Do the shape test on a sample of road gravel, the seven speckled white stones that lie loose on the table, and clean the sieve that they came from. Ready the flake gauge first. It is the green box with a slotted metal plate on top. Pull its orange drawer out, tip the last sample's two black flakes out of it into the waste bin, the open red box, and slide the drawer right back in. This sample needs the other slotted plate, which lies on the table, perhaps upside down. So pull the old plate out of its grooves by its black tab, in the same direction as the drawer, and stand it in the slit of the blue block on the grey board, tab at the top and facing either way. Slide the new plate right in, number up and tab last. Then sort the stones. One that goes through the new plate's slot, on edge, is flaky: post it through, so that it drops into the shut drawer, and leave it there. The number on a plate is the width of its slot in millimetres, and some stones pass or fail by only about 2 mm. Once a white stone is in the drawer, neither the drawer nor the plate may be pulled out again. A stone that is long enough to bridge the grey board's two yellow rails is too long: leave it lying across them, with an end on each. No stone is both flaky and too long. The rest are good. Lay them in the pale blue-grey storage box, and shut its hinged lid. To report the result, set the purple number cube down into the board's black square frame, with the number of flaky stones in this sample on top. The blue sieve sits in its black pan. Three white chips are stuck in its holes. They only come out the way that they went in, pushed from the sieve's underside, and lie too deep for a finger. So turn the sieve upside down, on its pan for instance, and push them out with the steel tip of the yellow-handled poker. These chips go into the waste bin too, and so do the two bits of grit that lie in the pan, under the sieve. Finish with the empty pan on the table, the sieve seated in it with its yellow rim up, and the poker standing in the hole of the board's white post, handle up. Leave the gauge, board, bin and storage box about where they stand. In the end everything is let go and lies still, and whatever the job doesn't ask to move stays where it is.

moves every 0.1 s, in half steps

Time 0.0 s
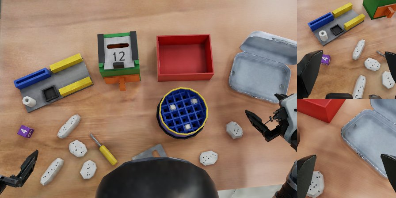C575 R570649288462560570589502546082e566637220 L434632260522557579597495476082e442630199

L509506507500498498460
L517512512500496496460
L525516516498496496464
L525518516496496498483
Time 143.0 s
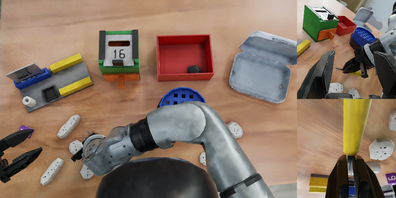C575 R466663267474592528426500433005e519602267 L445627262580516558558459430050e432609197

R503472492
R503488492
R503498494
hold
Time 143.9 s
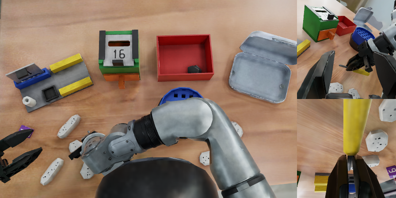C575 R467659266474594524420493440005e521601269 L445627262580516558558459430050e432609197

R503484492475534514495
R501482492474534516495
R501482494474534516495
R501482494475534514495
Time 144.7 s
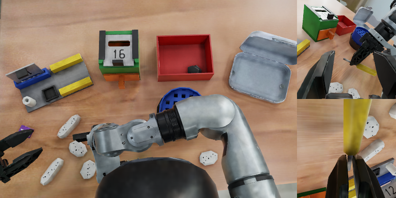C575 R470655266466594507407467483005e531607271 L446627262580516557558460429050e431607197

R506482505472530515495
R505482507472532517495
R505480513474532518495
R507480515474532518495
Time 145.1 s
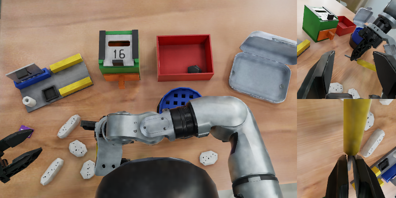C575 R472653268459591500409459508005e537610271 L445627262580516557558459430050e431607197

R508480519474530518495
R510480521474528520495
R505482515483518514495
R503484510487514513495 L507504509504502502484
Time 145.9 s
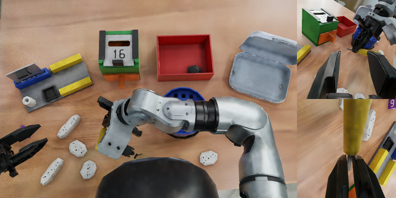C575 R475649274446584494421452539005e546613270 L448628266582515556557466426035e430608200

R505490511491510509495 L520512520509504507500
R505490511491510509495 L526512521509506509500
R503488510491508511495 L526516521507508511500
R505490511491510511495 L526516521509508511500
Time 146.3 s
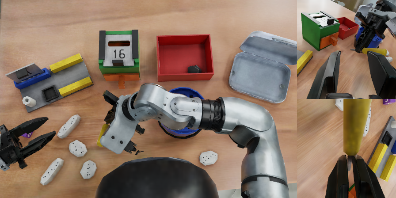C575 R477648276442581493426451546005e549614269 L452629270582516555557473422035e429610202

R505490511491508509495 L522514518507508511500
R505490511491508507495 L525514516507506511500
R505490511491508509495 L527512517507508511500
R509492515491512509495 L530510519509508511500
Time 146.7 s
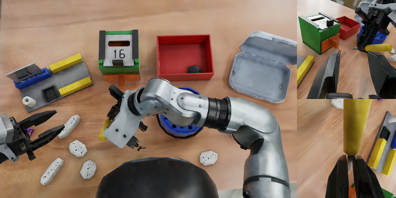C575 R478648278439579492431451553005e551615268 L455631274583517553556480419035e429611205

R509490515491512509495 L530510519509508511500
R507490515491510509495 L530512519509508511500
R505490511491508509495 L525510516507506511500
R507492511491508509495 L527508515507506511500
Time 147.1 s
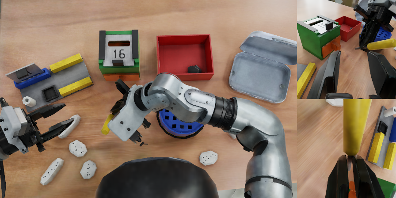C575 R480647281435576492436452560005e553615267 L459632278584519552554488417035e428613208

R509490513491508511495 L529506513509508511500
R509490515491510511495 L535504515511508511500
R509488515491510511495 L533504517511508511500
R509488515491510511495 L535504515509508513500
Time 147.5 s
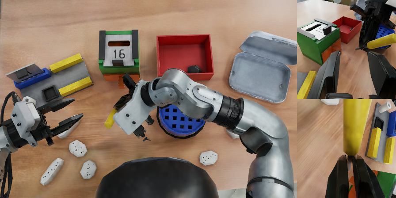C575 R482646283431572492442452566005e556616266 L464632281584520550552496414035e428614211

R507490511493506509495 L527504513507508511500
R509490513491506509495 L529502509509508511500
R511490513491508511495 L531500511509508511500
R513492515489510511495 L535498511511508511500
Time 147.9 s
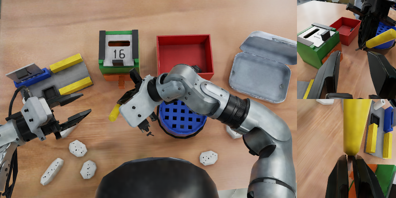C575 R484645286428568492448453571005e558617265 L469631283585522548549504413035e428615214

R513490515489508511495 L535498511511508511500
R511488515489508511495 L535500511511508513500
R509490513491506509495 L529502509507506511500
R511492511491506509495 L530500505507506511500
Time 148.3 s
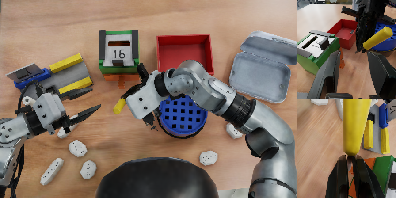C575 R486644288424564492454455576005e559617264 L474631285585524547546511412035e428615217

R513492511491506509495 L530498505507506511500
R515492511491506511495 L536496505511508511500e502510518
R513490511491506511495 L533496507509508511500e504512520
R513490511491506511495 L532498505509508511500
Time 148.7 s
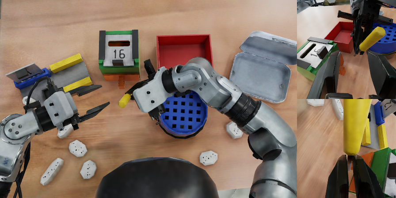C575 R489643291420560492459457581005e561618263 L479629287585526546542519411035e428616220

R513490511491504509495 L528498505507506511500
R509492509493502507495 L524500502505506509500
R507492507493502507495 L522498502505506507500
R507494507493502505495 L522498502505506507500
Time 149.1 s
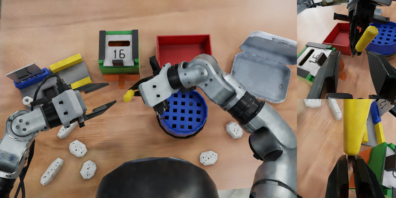C575 R491643292418557491463459583005e561618263 L482629288585528544539523411035e428617222

R508494505493502505495 L522498502505504507500
R508494505495504506495 L520498500505504507500
R506492505495502508495 L518498500505504507500
R506494505495502506495 L518496502505504507500
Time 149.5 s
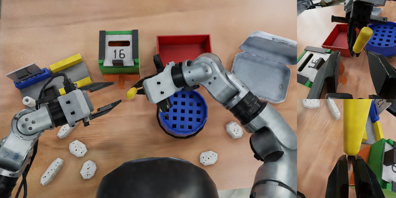C575 R492643294417555491465461585005e562618262 L485628288585529543537526411035e428617224

R504494504495502506495 L516496502505504507500
R502494502495500506495 L516498502504504504500
R504494502495500506495 L514498501504504504500
R502494500 L512498501504504504500
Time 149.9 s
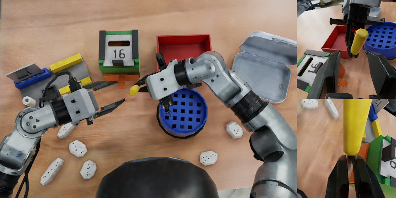C575 R493642295416553491467462587005e562618262 L487628288586530543535528411035e428617226

R500492500497500506495 L512498499504504504500
R502494500 L512498499504504504500
R502494500498502504495 L512498501504504504500
R502494500498500504495 L512498501504502504500
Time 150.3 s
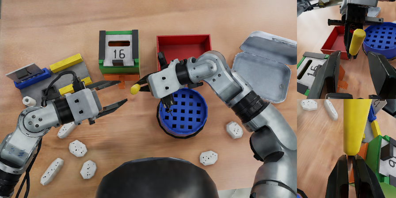C575 R494642295415552491468463587005e562619262 L488628288586531542533529410035e429617227

R502494502496502504495 L512498501504502504500
R502494502495500506495 L512496501506504505500
R502494500 L512496501506504505500
R502494500 L512496501506504505500
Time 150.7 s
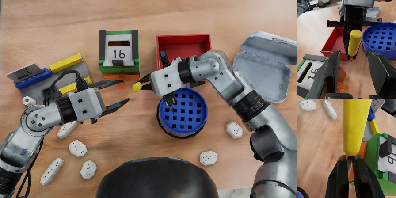C575 R495642296414551491469464588005e562619262 L490627288586531541532531410035e429617228

R500494500498500504495 L512498501
R500494500 L508498501
R498496498 L506498501
R498496498 L504498500
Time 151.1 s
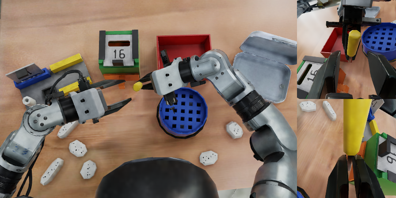C575 R495642296414550491470464588005e562619262 L491627289586531541531532410035e429617229

R498496498 L504498500
R498496498 L504498500
R498496498 L504498500
hold
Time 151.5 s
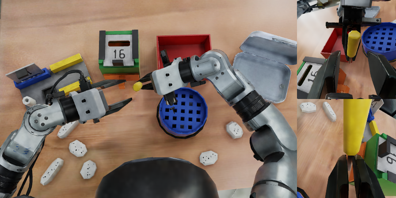C575 R495641296414549491470465589005e562619262 L491627289586532541530533411035e429617229

hold
hold
hold
hold
L504502504500502498500
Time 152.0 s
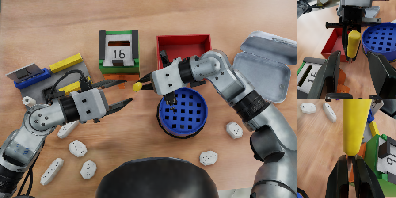C575 R494641296414549490470465589005e562619262 L491627289586532541530533411035e429617229

L507504507500502496500
L509508509498502496500
L508508505498502496500
L508506505
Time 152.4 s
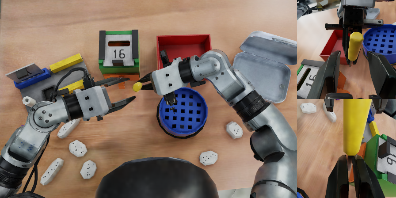C575 R495641296414549490470465589005e562619262 L493628290587530540530532410035e430619231

L508506505
L508504505500502498500
L506506505
L506504505
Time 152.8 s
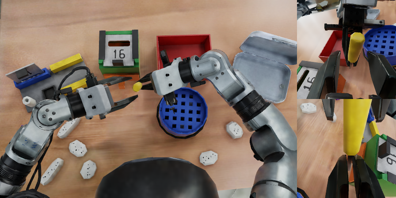C575 R495641296414549490470465589005e562619262 L494629291587529539530531410035e431621232

L508502503
L506504505500502498500
L506504505
L506504505
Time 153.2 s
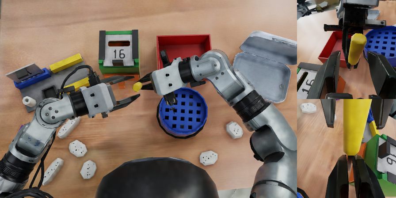C575 R495641296414549490470465589005e562619262 L495629291588528539530531410035e432621233

L508502503
L506502503
L506502503
L506504505
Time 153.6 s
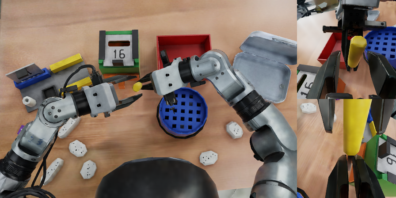C575 R495641296414549490470465589005e562619262 L497629292588528538529531410035e432622234

L506502505
L502502502500500500466
L500502502500500500466
L500500500500500500480
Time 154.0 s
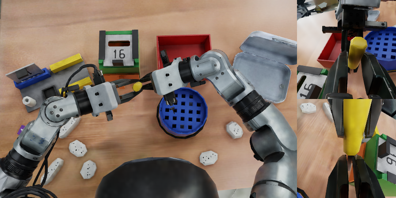C575 R495641296414549491470465589005e562619262 L497630292588528538529531410016e433622234

L500500500500500500485
L500500500500500500485
L500500500500500500485
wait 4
R500500500500500500517
R500500500500500500517 L500502502
R510496501500500500513
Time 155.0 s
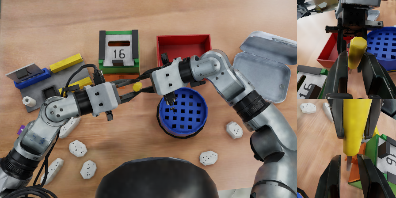C575 R495641296413549491470464589020e562618262 L497630292588528538529531410016e433622234

R522490502
R526486502
R526484502498502502500
R526484500498504502500
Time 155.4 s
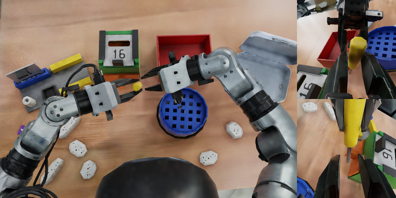C575 R499639296413549491471464589021e565617261 L497630292588528538529531410016e433622234

R530484501498506502500
R530484501498506502500
R526484500496506502500
R526486497494512503500
